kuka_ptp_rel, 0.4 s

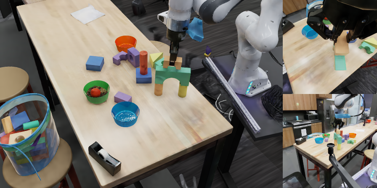R joints -3 -25 9 -140 4 119 27, 428 53 196, 5 0 -100, -40 -92 -2, 32. Camera 865 1011 986, -22 -69 -69, -96 30 0

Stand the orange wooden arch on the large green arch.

PTP_REL {A1 -0.46, A2 -0.04, A3 0.42, A4 0.01, A5 0.21, A6 -0.06, A7 -0.21}
GRIP(0.4)
